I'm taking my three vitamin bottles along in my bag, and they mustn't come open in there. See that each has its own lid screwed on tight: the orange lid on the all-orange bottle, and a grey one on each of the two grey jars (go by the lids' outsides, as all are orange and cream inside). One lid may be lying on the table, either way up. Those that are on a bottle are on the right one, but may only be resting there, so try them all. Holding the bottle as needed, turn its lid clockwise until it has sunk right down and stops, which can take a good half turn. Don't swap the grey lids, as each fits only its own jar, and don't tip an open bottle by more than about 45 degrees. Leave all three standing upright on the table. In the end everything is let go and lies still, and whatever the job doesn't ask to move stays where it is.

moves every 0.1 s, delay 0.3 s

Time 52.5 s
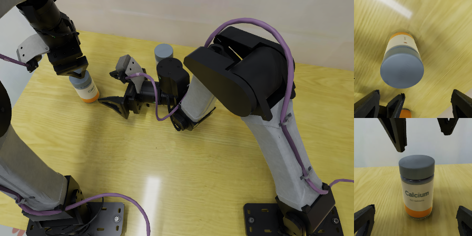C562 R455633344402509518519507598081 L443619350500599512460489591069

R505510506498503497500 L498493492
R505510506498503497500 L498493492
R505510506498503497500 L498493492
R505510506498503497500 L498493492
R505511506498503497500 L498493492
R504510505498503497500 L498494493
R503510504498503497500 L498498495
R502508503498502497500 L499501497
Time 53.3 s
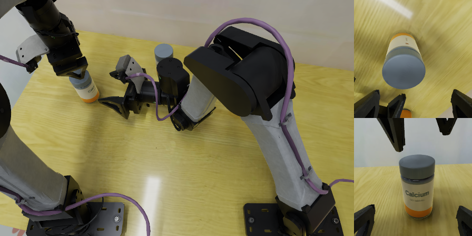C562 R455633345402509518519507598081 L443618349500599513459489590069

R502508503498502497500 L499502498
R502508502497502497500 L499502498
R502507503497502497500 L499502498
R502507503497502498500 L499501499
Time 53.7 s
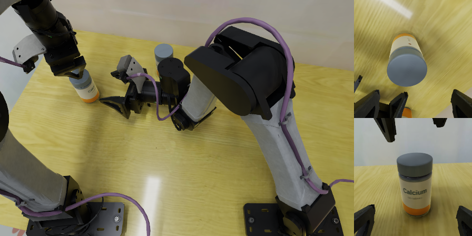C562 R455634345402510518519507598081 L442617348500599513458488590069

R502507503498502498500 L499501499
R502506503498503498500
R502506503498503498500
R502506503498502498500
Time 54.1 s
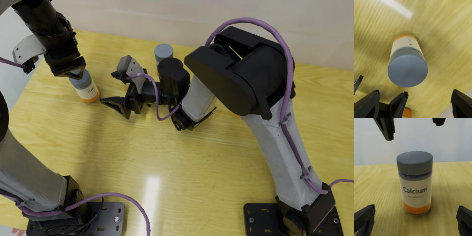C562 R455634345402510518519507598081 L442618348500599512458489590069

R502506502498502498500
R502506502498502498500
R498507504 L500503500499500501500
R493508505499501499500 L500506500498500501500
R483510507500500500500 L500512499496500500500
R476512507501499501500 L499517499494500500500
R471513506501498501500 L499523499492500500500
R467513503501497501500 L499528498491500500500
R471512501501497501500 L499526498491500500500
R476513501501498501500 L499522499493500500500
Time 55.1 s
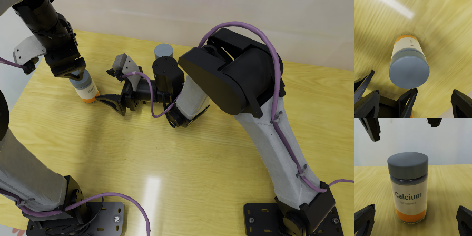C562 R451636348402508517518505598081 L442619348500599510458491590069

R484513500499499500487 L499517501495500500500
R489511500499500499487 L499513501496500500500
R494507499498501499492 L499511501
R496504499 L499509501
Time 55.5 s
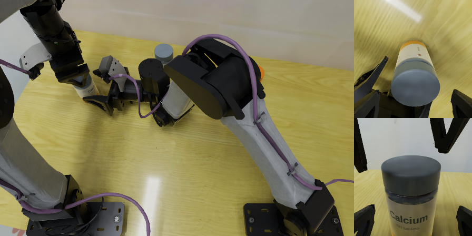C562 R442638349401504513513502599078 L442625347501600503458498591069

R497505499 L499508501
R497505500 L499508501
R498505500 L499508501
R498505500 L499508501
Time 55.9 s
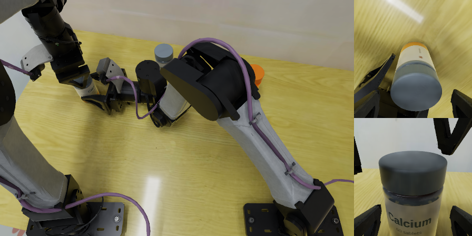C562 R440639349401503512513502599068 L442626347501600502457499590069

R498505500 L500507501
R498505500 L500504502
R498505500 L500502502
R498505500
R499505501
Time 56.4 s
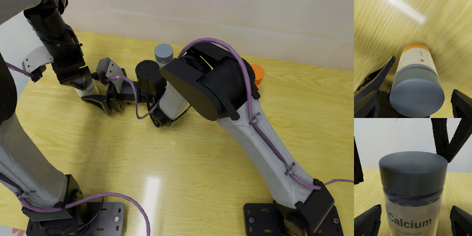C562 R440639349401503512512501599068 L442627346501600499457501590069

R499504501
R500503501
hold
hold
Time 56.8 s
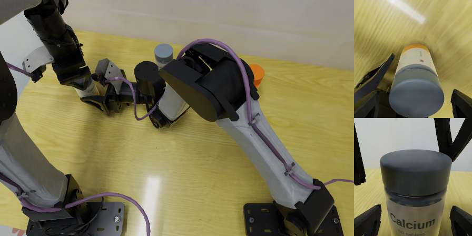C562 R439640348401504513513502599068 L442627347501600500457501590069

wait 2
R500500500499500499494
R500500499500499500494
R500499499500499500460 L500499500500500500475
R500498499500499500460 L500500500500500500475
